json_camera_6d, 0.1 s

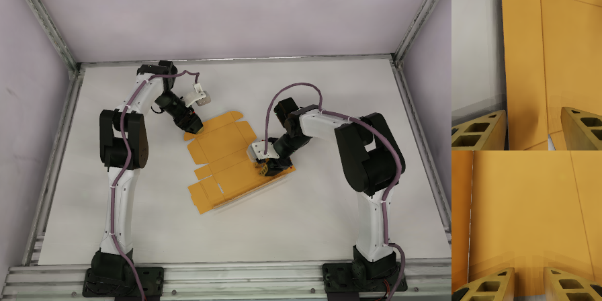R 103 54 1028, -58 59 57, -38 -81 45, 20. L -88 -77 1099, 60 50 62, 37 52 -77, 40. Camera 943, -3 -48 -87
{"right": {"position": [0.103, 0.054, 1.028], "rotation": [-0.724, -0.043, -0.688, -0.378, -0.810, 0.449], "gripper": 0.020}, "left": {"position": [-0.088, -0.077, 1.099], "rotation": [0.711, -0.692, -0.127, 0.367, 0.519, -0.772], "gripper": 0.040}}

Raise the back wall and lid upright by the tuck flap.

{"right": {"position": [0.107, 0.058, 1.036], "rotation": [-0.746, -0.029, -0.665, -0.378, -0.804, 0.460], "gripper": 0.019}, "left": {"position": [-0.082, -0.084, 1.090], "rotation": [0.700, -0.696, -0.164, 0.346, 0.530, -0.774], "gripper": 0.040}}
